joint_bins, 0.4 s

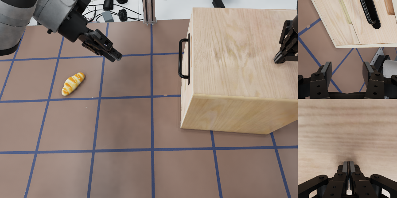R joints -1 -11 -2 -133 -1 122 44, 477 -397 351, 1 0 -100, -100 3 -1, 1. L joints -6 17 -9 -109 -48 109 -1, 528 73 332, -27 -69 -67, -45 -53 72, 42. Camera 165 -47 791, 42 3 -91, -3 -100 -5

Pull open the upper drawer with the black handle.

128 128 128 128 128 128 128 1 123 148 121 140 99 143 112 127
